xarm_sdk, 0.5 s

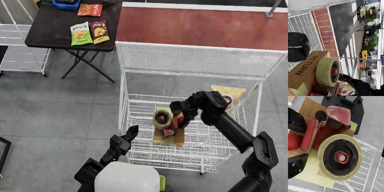R 476 -210 131, -11 32 -94, 95 32 0, 50. L 434 5 152, 80 -51 -31, -54 -84 0, 0. Camera 60 -40 1218, 47 1 -88, 2 -100 0
right.set_servo_cartesian([475.7, -210.0, 131.4, -179.9, -19.6, 108.3])
right.set_gripper_position(450)
left.set_servo_cartesian([433.5, 5.5, 151.7, -179.9, -72.0, -32.5])
left.set_gripper_position(0)

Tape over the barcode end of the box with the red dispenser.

right.set_servo_cartesian([475.2, -210.3, 131.2, -179.9, -19.9, 108.3])
right.set_gripper_position(0)
left.set_servo_cartesian([433.5, 5.5, 151.8, -179.6, -72.0, -32.7])
